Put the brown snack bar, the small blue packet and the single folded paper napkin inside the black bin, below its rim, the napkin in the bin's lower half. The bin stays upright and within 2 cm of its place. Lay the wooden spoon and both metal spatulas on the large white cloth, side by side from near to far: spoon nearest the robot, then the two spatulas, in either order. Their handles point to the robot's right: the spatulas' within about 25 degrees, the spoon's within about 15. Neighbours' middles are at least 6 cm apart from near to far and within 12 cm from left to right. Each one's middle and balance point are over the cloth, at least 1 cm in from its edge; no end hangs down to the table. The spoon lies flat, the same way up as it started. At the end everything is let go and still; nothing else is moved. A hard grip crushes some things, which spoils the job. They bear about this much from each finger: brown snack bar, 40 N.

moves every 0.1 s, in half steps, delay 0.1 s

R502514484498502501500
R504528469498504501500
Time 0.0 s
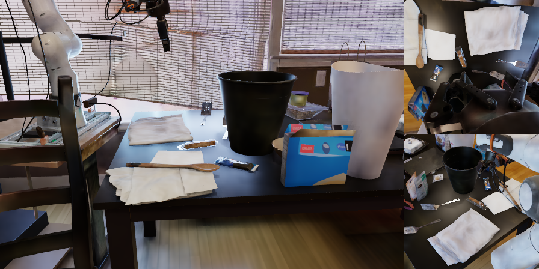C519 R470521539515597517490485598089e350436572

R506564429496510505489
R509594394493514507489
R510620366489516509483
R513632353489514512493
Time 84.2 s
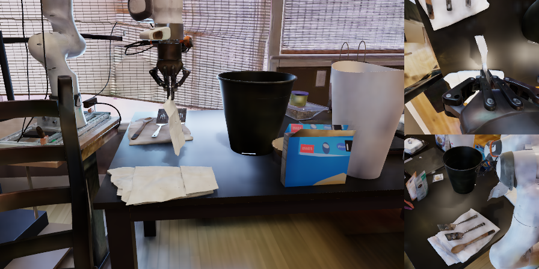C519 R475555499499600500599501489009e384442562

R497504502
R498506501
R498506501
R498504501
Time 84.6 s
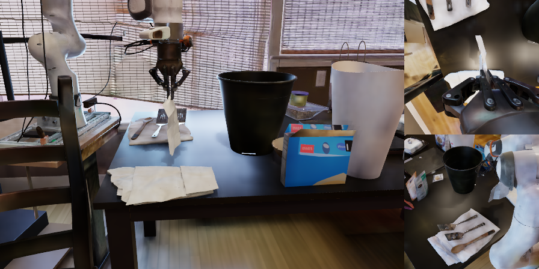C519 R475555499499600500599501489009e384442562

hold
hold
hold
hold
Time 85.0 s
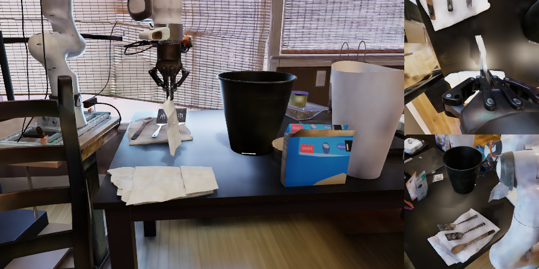C519 R474555500499600500599501489009e384442562

hold
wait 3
R507476500499500496492
R511454502500500493492
R519400507498502487492
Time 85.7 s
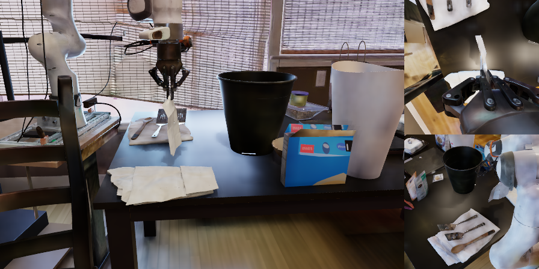C519 R475555499500600500599500489009e383441562

R527352511499502484492
R530316516500504481492
R530300521501506480492
R529298522504506481492
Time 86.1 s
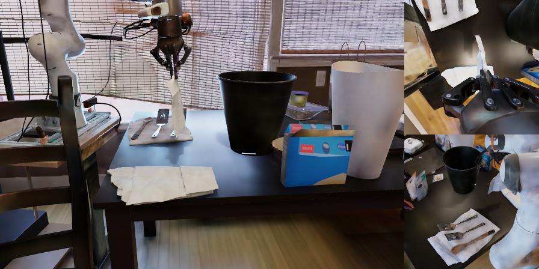C519 R479531500510599497599489488009e374438566

R530304524504506481492
R537310524504506481492
R545314525505506482492
R569326536506506480492
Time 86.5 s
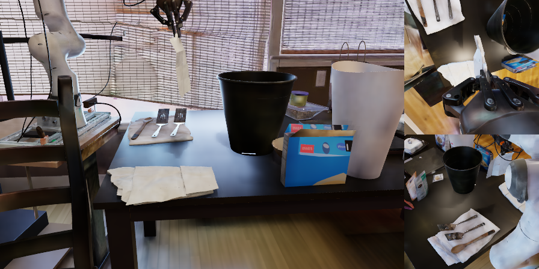C519 R483501502522597494596478486009e367436569

R592334542505506478492
R630370556506506477492
R657402564506506477492
R684452569506506480492
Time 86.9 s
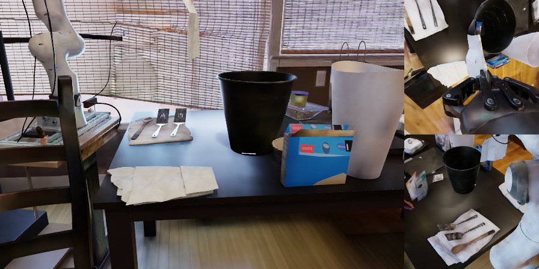C519 R496476509536593493592464483009e369437569

R702490568504506481492
R713516566504506481492
R715528565504506481492
R703548558505506482492
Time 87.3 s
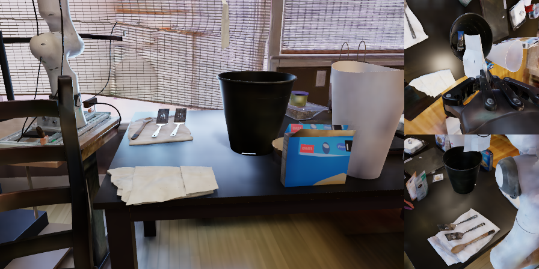C519 R522475521545589491587454481009e382440568

R688564554505506482492
R643600536508504497492
R601628520510504512492
R564648503511502521492
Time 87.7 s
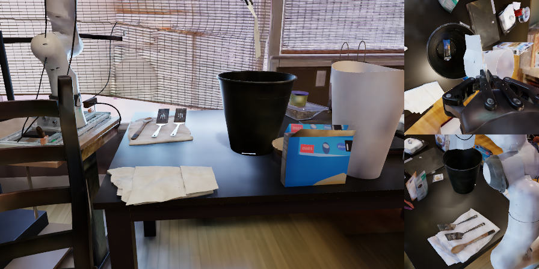C519 R543489528547588491585452479009e397447568

R541654497511502524492
R527660497512502526492
R518660498513502527492
R514660500513502527492
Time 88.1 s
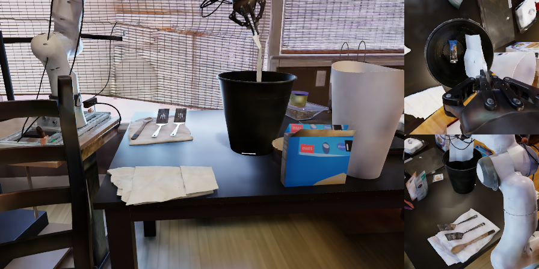C519 R546513527535593493591464478009e407454566

R514662500516502528492
R516664499516502528492
R516664499515502526492
R518662498515500526492
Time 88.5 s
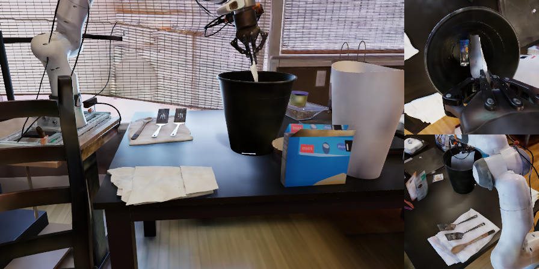C519 R546537527522598497595478476009e416463564

R517660501515500526492
R511638502513500523492
R506618506513500520492
R494596509514500517492
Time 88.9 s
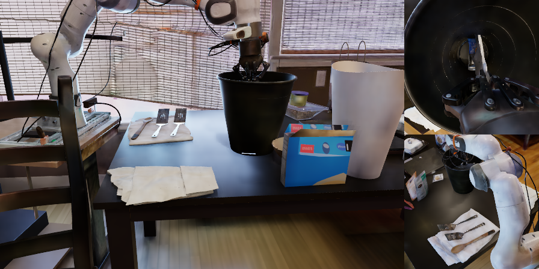C519 R545559527509600499596491475009e424474562

R486580512515500516492
R475572514517502515492
R471570514517500515492
R474560515518500512492
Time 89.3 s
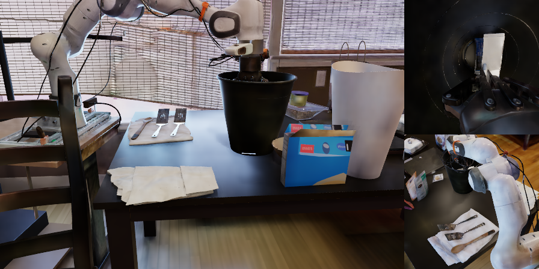C519 R542570527502600503597499474009e427480561

R477552515517500511492
R484536515514498507492
R490524514512498504492
R494514513511498502492
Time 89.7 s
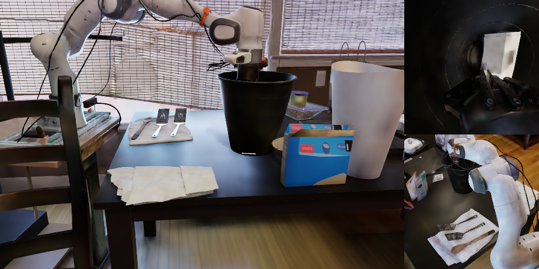C519 R539575528498600505596503473009e428482561

R496512512511498502492
R496512512511498502522
R496512512511498502522
R497510509510498501522
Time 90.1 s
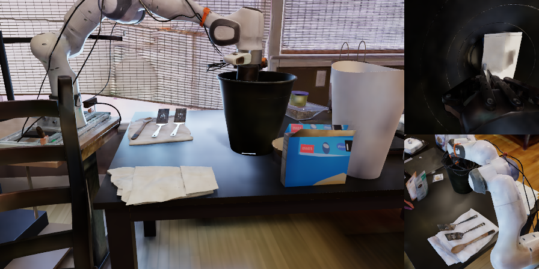C519 R538575529497600507596504474018e428482560

R501508504507498500512
R501504502
hold
R506498501
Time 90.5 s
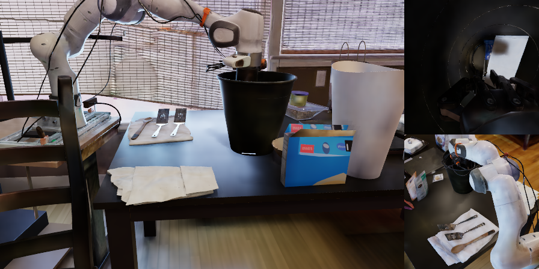C519 R538577529497599510597505474030e428483559

R504498502
hold
hold
hold
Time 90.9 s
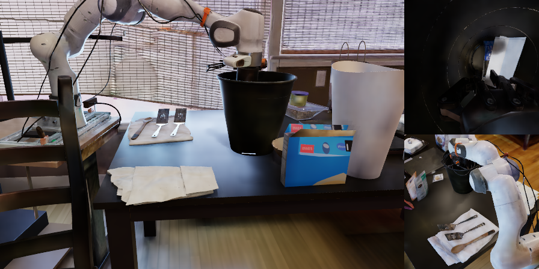C519 R539576530497599510597505475030e428483559

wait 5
R502480499497500499500
R502462499497500495500
R503412498493500490500
R500368500490502485500
R498330501489502479500
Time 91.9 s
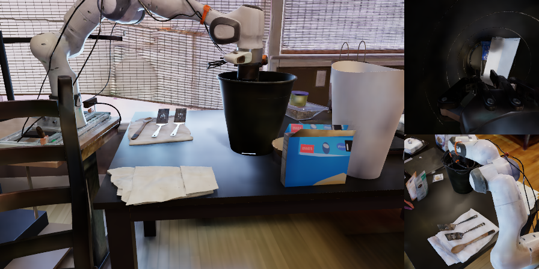C519 R541569529501600509597501475030e427479560

R491312504486502475500
R477310505486502475500
R468318506485502477500
R451334508487504484530
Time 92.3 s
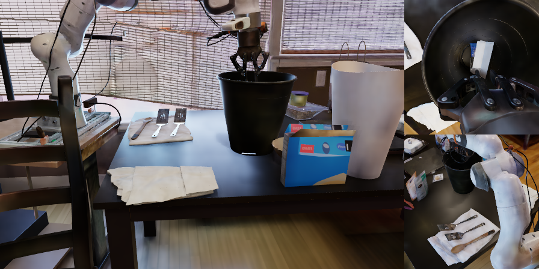C519 R544539529515599504596487476030e419467563

R436350511491504489530
R428378511492504496540
R422402513496504501540
R432436509495504503538
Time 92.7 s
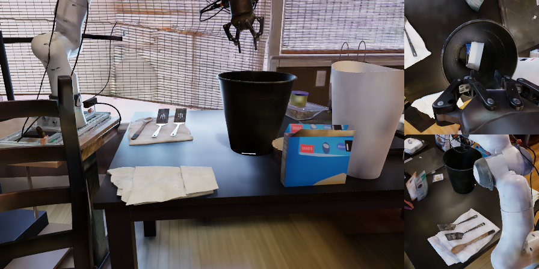C519 R538516531521598502595480476061e410456566

R442462507495504503528
R457486504495504503519
R468500502496504505510
R474506500496504505500
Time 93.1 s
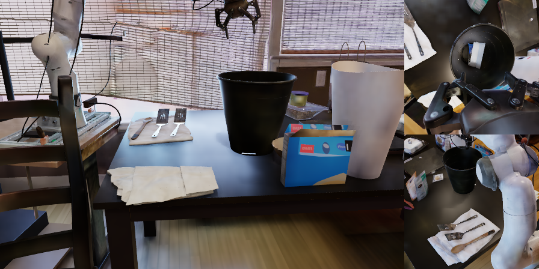C519 R534511532521598502595480476089e405452567

R477506498495504503500
R479504497495504503500
R479502497495504503500
R483500499
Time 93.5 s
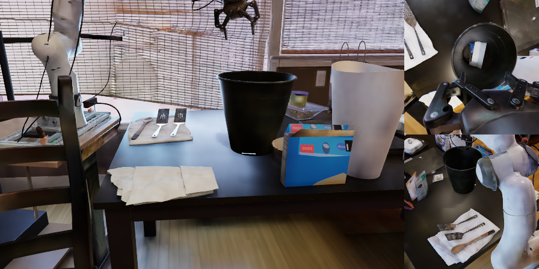C519 R533512532519598500595481476089e405452567

R487498502
R493498500
hold
hold
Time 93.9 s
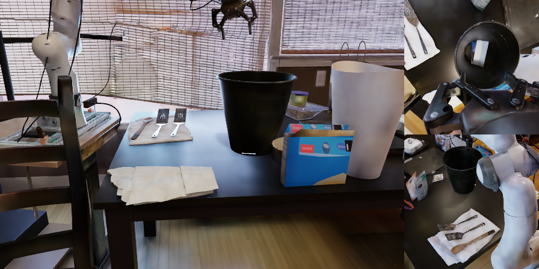C519 R531511532518598499595482475089e403451568

R506502498
R506502498
R506502498
R506500498
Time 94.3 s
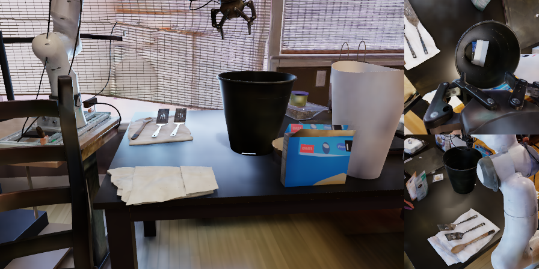C519 R531511532519598499595482475089e403451568

R504500499
R504500499
hold
hold
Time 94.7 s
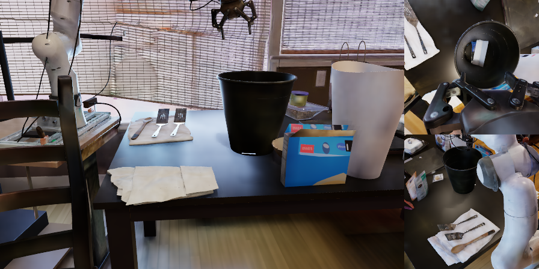C519 R531511532519598499595482475089e403451568

hold
hold
hold
hold
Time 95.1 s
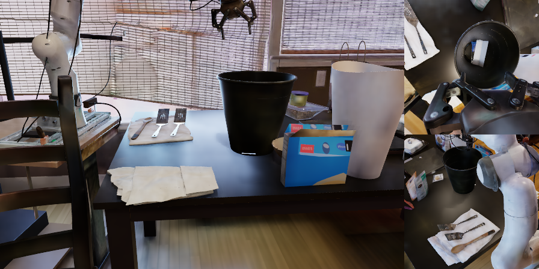C519 R531511532519598499595482475089e403451568

hold
hold
hold
hold
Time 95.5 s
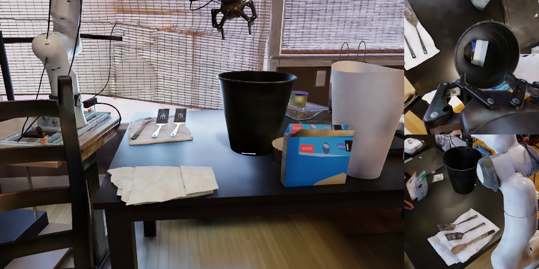C519 R531511532519598499595482475089e403451568

done
